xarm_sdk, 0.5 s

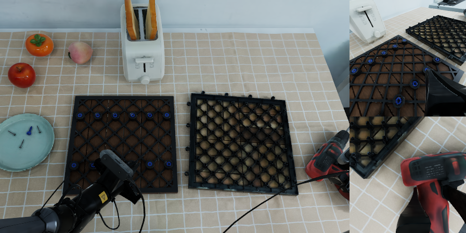R 234 -538 43, 32 20 -93, 57 -82 2, 56. L 265 47 89, 64 -59 -49, -70 -71 -8, 1. Camera -3 13 863, 47 -9 -88, -7 -100 7
right.set_servo_cartesian([234.4, -537.6, 43.2, 178.7, -22.2, 35.4])
right.set_gripper_position(481)
left.set_servo_cartesian([264.9, 47.1, 88.8, -171.1, -60.1, -52.5])
left.set_gripper_position(13)

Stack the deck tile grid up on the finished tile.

right.set_servo_cartesian([231.1, -538.1, 37.8, 179.3, -21.6, 35.0])
right.set_gripper_position(680)
left.set_servo_cartesian([276.3, 156.0, 88.4, -162.2, -32.5, -61.2])
left.set_gripper_position(393)
